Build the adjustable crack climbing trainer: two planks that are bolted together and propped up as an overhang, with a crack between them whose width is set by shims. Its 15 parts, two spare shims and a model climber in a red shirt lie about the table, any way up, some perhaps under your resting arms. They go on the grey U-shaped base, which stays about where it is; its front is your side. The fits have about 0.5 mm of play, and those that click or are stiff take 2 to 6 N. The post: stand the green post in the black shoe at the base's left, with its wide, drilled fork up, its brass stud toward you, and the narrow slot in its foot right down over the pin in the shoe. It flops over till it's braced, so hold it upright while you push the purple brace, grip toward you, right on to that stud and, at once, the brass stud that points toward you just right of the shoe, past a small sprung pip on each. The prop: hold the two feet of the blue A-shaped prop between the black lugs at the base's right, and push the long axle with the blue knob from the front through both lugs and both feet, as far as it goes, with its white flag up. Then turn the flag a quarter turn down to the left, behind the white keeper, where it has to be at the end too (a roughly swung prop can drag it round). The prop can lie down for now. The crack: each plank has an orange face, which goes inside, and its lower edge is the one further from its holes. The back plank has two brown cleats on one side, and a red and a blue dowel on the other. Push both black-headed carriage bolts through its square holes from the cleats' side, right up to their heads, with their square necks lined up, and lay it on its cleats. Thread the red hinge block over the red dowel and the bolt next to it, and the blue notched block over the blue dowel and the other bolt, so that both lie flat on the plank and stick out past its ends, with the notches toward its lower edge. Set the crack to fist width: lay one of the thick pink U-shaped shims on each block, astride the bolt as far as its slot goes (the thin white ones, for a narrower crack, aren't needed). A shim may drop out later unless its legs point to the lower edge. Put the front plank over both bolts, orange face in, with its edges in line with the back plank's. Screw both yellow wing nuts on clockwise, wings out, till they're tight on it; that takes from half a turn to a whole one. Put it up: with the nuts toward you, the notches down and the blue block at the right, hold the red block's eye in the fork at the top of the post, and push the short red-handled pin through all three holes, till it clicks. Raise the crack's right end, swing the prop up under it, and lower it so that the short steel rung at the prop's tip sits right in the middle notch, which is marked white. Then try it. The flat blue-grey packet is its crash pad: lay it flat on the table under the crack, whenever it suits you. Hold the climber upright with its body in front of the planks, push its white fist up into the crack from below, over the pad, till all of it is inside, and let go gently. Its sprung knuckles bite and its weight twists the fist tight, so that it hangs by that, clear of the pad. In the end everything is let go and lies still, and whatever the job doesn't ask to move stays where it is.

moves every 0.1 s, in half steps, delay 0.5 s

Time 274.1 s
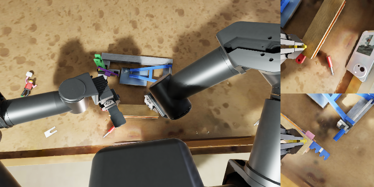C572 R519691298500600500561500421007e568571295 L470691299501600499409501459007e396610264

L500500504502566502494
L500498504502562502494
L499498506502558502494e532506521
L501498506502548500494e525512514
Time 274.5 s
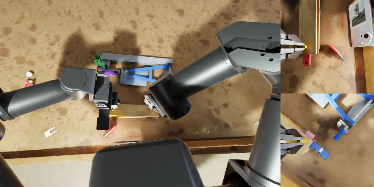C572 R519691298500600500561500421007e568571295 L470691299502600500401502516007e400608268

L506502503500538498494
L504502502500532500494
L504500502502528500494
L504500502502526500494
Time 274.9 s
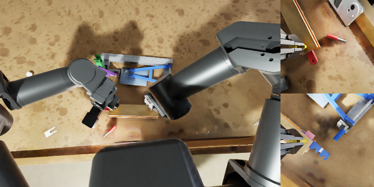C572 R519691298500600500561500421007e568571295 L469691299501600500416501554007e405606273

L504500502500526500494
L504500502500524500494e509480509
L504500500502524498494e505472508
L502498504504526500494
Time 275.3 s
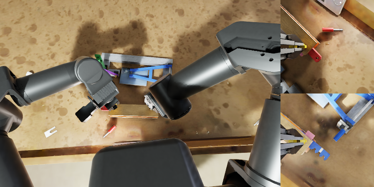C572 R519691298500600500561500421007e568571295 L469691300501600499435501576007e410607275

L502498502502526500494
L504498500502526500494
L504498500502528500494e503462506
L504500500500532500494e503446506
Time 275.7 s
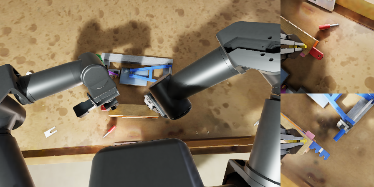C572 R519691298500600500561500421007e568571295 L469691300501600499450502586007e412607277

L500498502502536500494
L500496502504538500494
L502498500502540498494
L502498500502540498494e502450498
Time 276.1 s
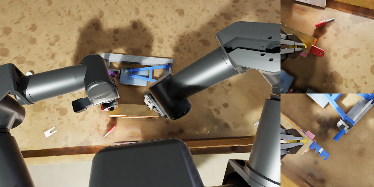C572 R519691298500600500561500421007e568571295 L469691300501600499467501594007e412604277

L500498502502538500494e504452498
L500498502502540500494
L500498500502540500494
L500498500502540500494
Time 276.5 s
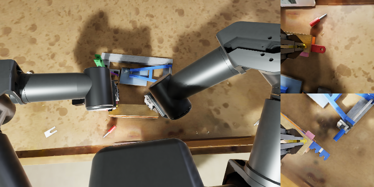C572 R519691298500600500561500421007e568571295 L469691300501600499493501600007e412595278

L502500500500540500494
L500500500500538500494
L500500500502538500494
L500500500502540500494
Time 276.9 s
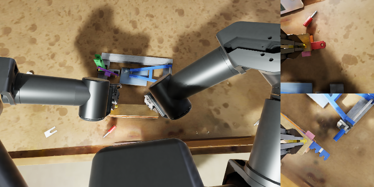C572 R519691298500600500561500421007e568571295 L469692300501600499522500598007e413587277

L500500500500540500494
L500500500500538500494
L500500500500538500494
L502502500500538498494
